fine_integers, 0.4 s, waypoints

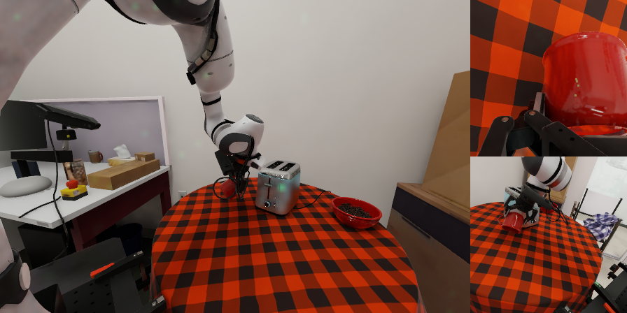R 627 188 101, 10 41 -91, 36 84 41, 85. Camera 139 -330 422, 67 70 -25, 72 -69 -1
62744,18817,10061,5956,29960,6673,8500

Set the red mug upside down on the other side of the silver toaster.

68362,23832,9877,-441,27703,4520,4495
